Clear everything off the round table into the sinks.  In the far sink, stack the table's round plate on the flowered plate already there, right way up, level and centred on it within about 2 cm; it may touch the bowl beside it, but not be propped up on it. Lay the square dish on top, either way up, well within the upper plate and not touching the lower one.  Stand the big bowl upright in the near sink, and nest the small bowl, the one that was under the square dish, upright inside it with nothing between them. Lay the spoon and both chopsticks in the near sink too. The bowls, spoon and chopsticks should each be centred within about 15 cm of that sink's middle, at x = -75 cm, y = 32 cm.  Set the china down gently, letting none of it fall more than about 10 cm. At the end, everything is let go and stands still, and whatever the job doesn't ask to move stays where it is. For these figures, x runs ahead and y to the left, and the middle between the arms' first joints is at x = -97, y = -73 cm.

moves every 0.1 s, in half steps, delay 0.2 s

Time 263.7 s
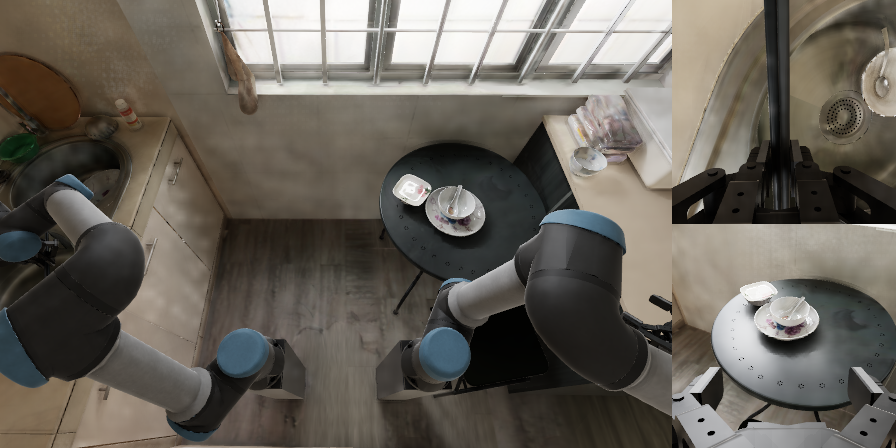C560 R665686301463547580591500542085 L282723347484599493410483460012

hold
L488506501
L474514501
L441530502
L413546502
L383568503
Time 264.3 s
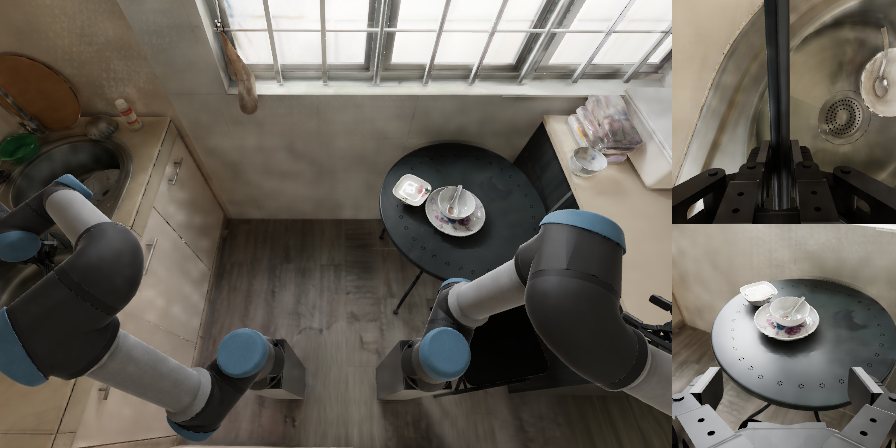C560 R665686301463547580591500542085 L280723347485599493410483460012

L363586505
L361610505
L363628505
L383650505
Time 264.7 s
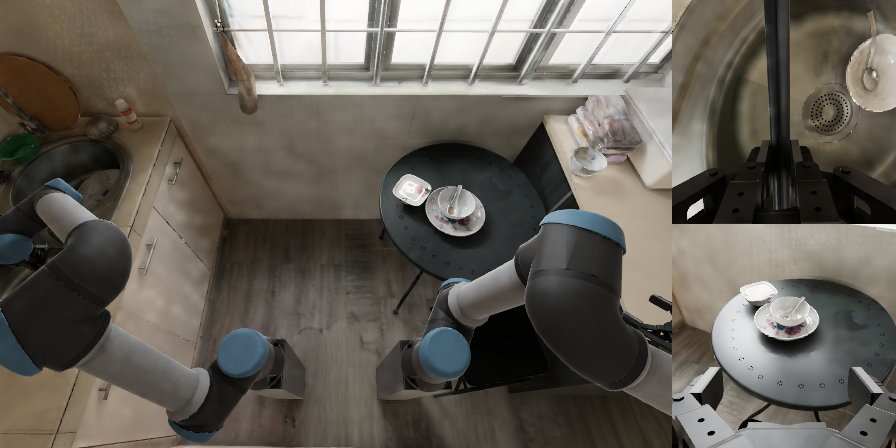C560 R665686301463547580591500542085 L268731347485599492410483460012

L401666503
L421680503
L435688503
L451684503
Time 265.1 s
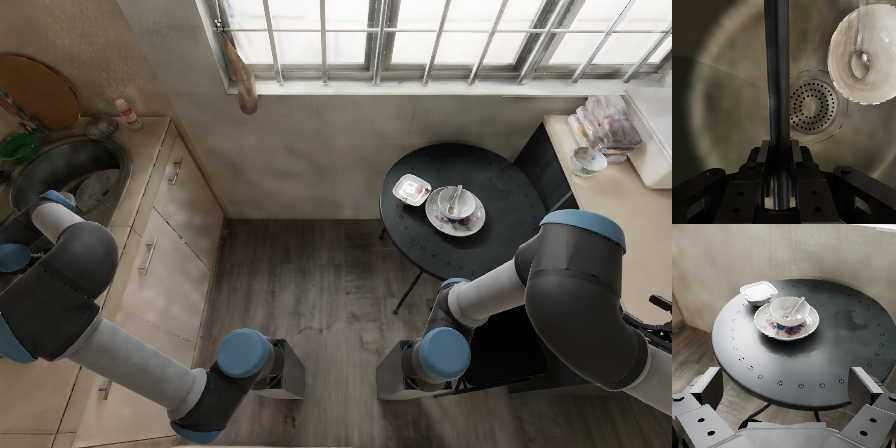C560 R665686301463547580591500542085 L253747348485599492410483460012

L462678502
L474652501
L484626502
L492598501
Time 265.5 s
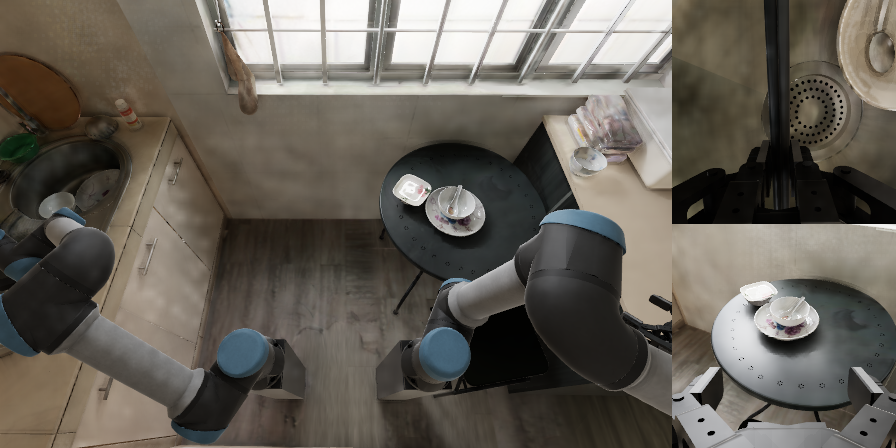C560 R665686301463547580591500542085 L247769348485599492410483460012

L496576502
L498552502
L500532502
L500518500
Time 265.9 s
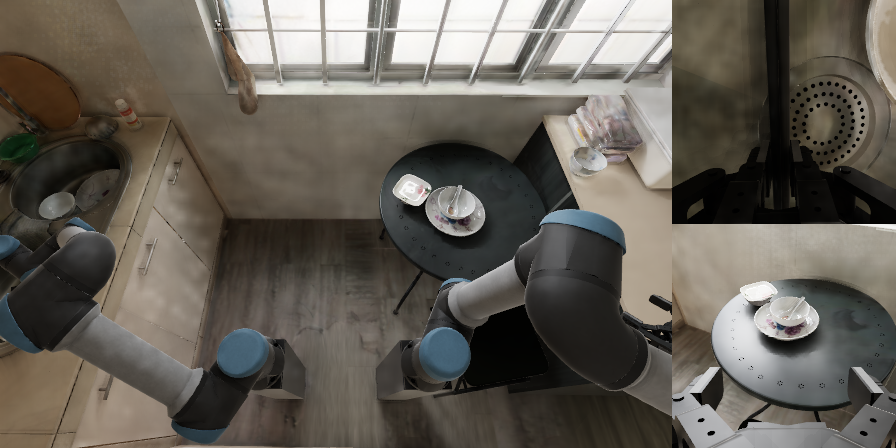C560 R665686301463547580591500542085 L245782348484598492410483460012

L500510500
L500504500
hold
hold
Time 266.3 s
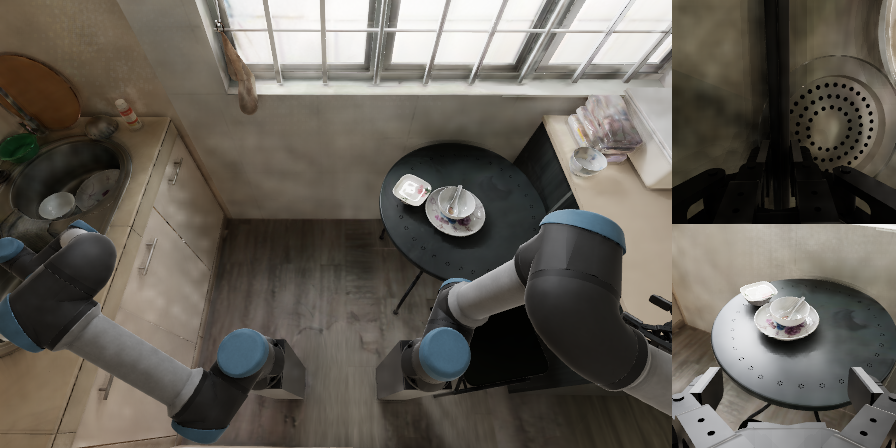C560 R665686301463547580591500542085 L245785348484598493410483460012

hold
L502502500500502500515
L502502500500502500515
L502502500500500500515
L502502500500500500515
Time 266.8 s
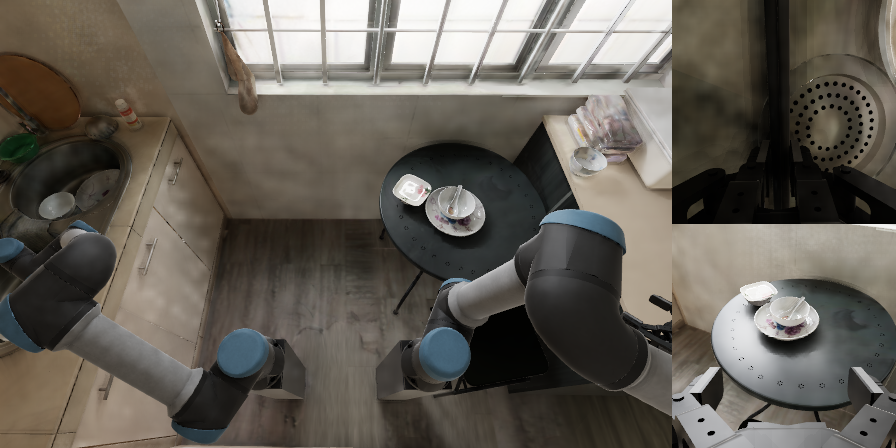C560 R665686301463547580591500542085 L245785348484598493410483460012

L504484500500500500513
L508466503
L515426506
L523390511
